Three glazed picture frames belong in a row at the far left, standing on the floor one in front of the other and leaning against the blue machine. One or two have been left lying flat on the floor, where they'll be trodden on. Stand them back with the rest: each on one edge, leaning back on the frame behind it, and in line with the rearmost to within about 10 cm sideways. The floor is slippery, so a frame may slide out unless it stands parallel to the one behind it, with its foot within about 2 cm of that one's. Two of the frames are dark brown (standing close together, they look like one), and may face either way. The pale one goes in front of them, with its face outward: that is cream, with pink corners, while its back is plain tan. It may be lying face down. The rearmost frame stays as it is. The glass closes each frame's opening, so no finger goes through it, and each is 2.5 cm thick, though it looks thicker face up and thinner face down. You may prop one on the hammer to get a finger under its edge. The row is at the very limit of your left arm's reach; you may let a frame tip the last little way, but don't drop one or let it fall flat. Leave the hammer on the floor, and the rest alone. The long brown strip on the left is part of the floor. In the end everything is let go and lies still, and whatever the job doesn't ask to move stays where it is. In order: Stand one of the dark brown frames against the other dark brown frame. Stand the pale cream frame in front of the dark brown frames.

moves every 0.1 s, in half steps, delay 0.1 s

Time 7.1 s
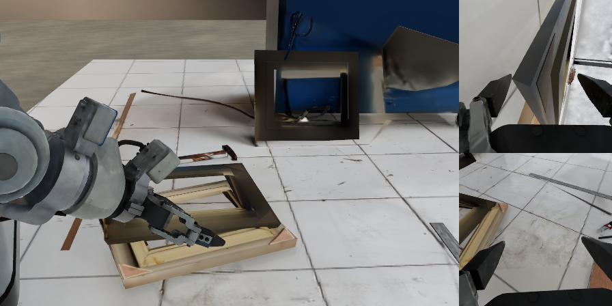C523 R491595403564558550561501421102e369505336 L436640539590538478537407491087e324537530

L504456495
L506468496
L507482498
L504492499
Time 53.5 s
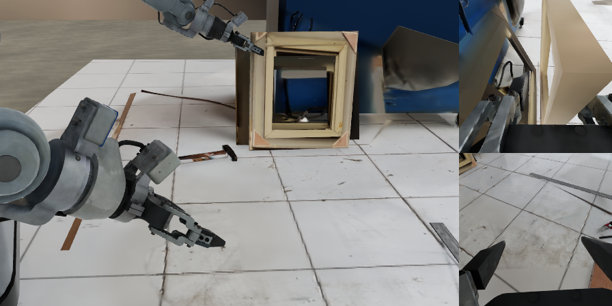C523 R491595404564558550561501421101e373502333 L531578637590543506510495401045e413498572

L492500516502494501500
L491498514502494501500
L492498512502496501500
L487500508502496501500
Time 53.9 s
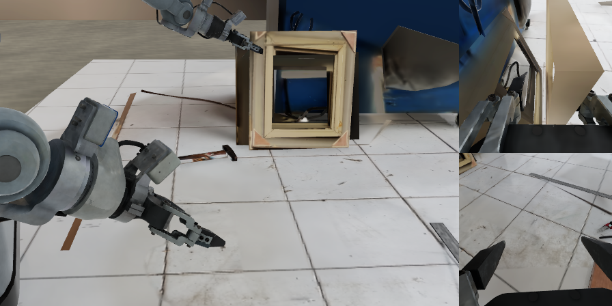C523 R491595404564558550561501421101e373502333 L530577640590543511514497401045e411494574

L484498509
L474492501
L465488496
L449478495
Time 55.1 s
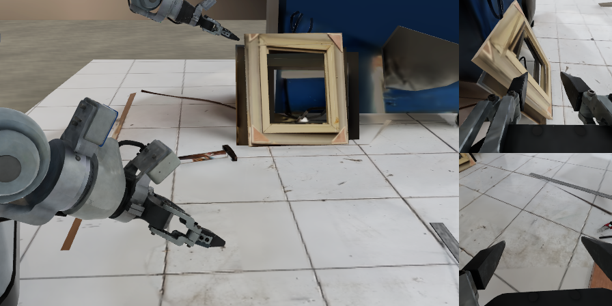C523 R491595404564558550561501421101e373502333 L506566641589543513515498401045e388470589

L480494495
L485494495
L486496497
L485494499
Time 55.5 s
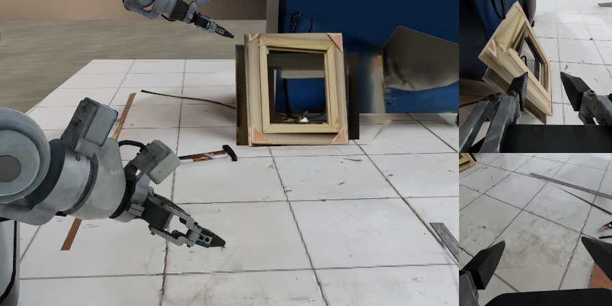C523 R491595404564558550561501421101e373502333 L503564641589543512515498401045e384468589

L485494499
L486496497
L491500497
L497502497
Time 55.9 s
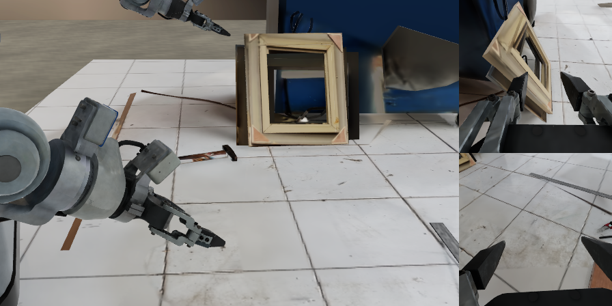C523 R491595404564558550561501421101e373502333 L501563640589543512515498401045e381467590

hold
hold
hold
hold
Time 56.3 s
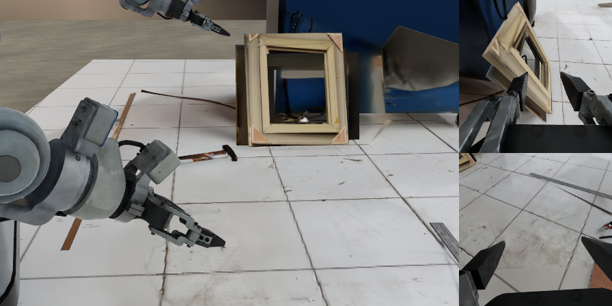C523 R491595404564558550561501421101e373502333 L501563640589543512515498401045e381467590

hold
hold
hold
hold
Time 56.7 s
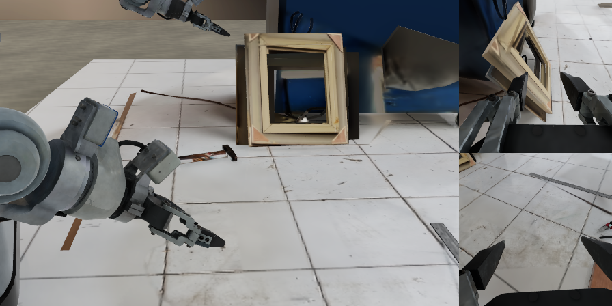C523 R491595404564558550561501421101e373502333 L500563640589543512515498401045e381467590

hold
hold
hold
hold
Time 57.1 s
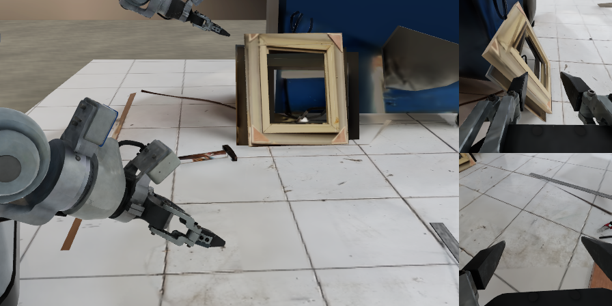C523 R491595404564558550561501421101e373502333 L500563640589543512515498401045e381467590

done
